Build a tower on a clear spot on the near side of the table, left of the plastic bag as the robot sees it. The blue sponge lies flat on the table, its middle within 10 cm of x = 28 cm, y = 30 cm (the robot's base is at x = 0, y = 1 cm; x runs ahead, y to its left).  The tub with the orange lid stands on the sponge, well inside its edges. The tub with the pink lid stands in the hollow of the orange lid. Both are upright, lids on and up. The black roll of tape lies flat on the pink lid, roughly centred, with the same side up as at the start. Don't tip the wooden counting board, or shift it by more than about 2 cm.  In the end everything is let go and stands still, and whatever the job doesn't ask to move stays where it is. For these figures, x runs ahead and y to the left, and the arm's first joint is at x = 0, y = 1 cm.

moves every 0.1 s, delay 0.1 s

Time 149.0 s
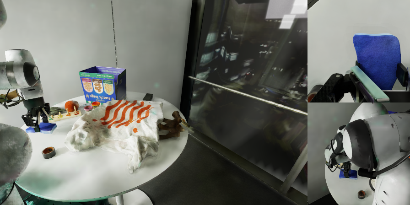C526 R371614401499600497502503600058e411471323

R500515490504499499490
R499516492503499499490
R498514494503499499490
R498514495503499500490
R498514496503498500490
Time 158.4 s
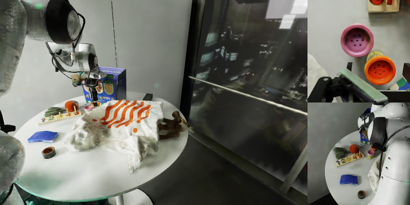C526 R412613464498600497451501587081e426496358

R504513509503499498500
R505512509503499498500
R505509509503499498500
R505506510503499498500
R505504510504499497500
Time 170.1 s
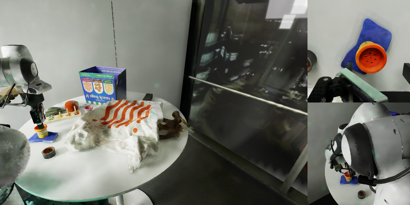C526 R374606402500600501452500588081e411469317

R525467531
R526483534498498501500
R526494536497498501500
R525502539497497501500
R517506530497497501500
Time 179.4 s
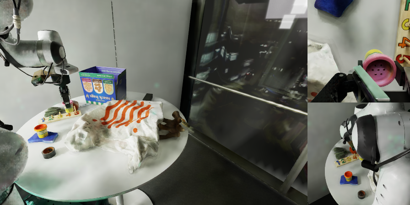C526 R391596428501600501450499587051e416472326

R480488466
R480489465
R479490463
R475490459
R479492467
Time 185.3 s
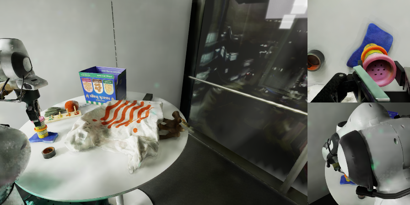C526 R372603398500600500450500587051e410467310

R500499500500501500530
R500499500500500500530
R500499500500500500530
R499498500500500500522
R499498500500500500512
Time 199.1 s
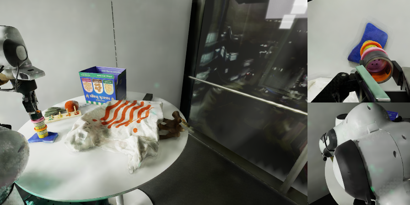C526 R372593398499600500451500587045e409466302

R501505499
R501503499
R501502499
R502502499
R502502499
R502502499
R502502499
R502502499
R502501499
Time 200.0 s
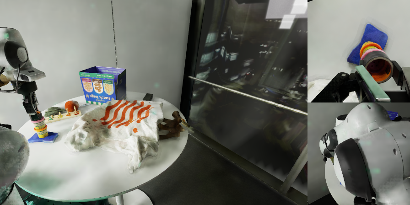C526 R372595398499600500451500587045e410466303

hold
hold
hold
R501500499500500499535
R501500500500500499535
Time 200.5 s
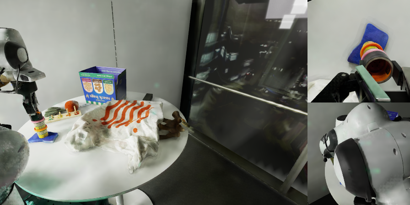C526 R372595398499600500451500587045e410466303

R501500500500500499535
R500499500500500500527
R500499500500500500517
R500499500500500500508
hold
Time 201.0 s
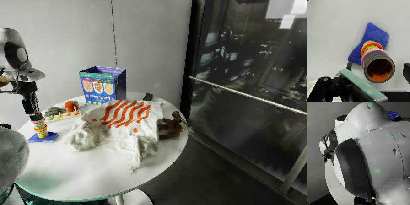C526 R372595398500600500451500587081e410466303

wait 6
R500494500
R500488500
R500475500
R500463499
R500451498
R499444497
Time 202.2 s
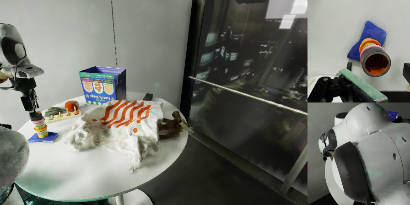C526 R372590398501600501451499587081e409466300

R499449496
R499457495498498502500
R499473495498498502500
R499485495497498503500
R498493495497498503500
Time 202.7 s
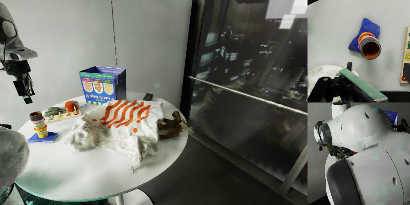C526 R373575399502600503453498588081e408466291

R498496495496497503500
R498496496496497503500
R498496496496497503500
R497496497497498502500
R497497498
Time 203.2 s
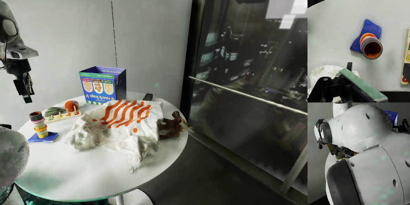C526 R373574398501600501451500587081e409466290

R496499499
R497500500
hold
hold
R500502501
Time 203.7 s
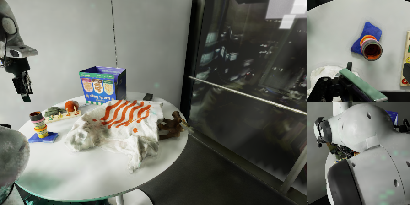C526 R372573397500600500450500587081e409466290

R500502501
hold
hold
hold
hold
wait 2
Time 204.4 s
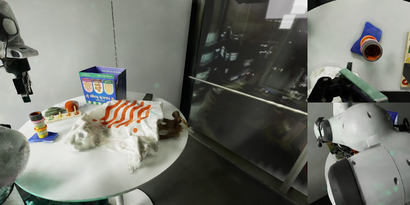C526 R372574397500600499450500587081e409466291

hold
hold
hold
hold
hold
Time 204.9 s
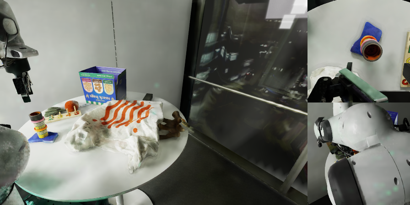C526 R372574397500600499450500587081e409466291

hold
hold
hold
hold
hold
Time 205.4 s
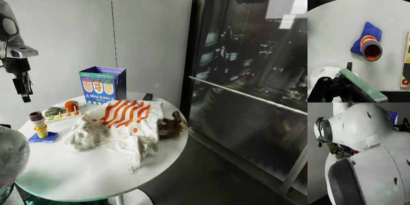C526 R372574397500600499450500587081e409466291

done
